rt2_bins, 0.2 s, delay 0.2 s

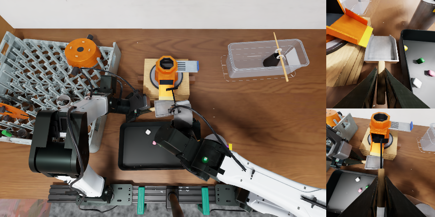R 246 -12 164, 73 12 -68, 17 -98 2, 13. L 320 99 48, 10 -82 -57, -99 -12 0, 14. Camera 64 35 789, 33 1 -94, 1 -100 0

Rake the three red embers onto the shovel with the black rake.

0 129 132 115 127 127 129 255 128 128 128 128 128 128 255
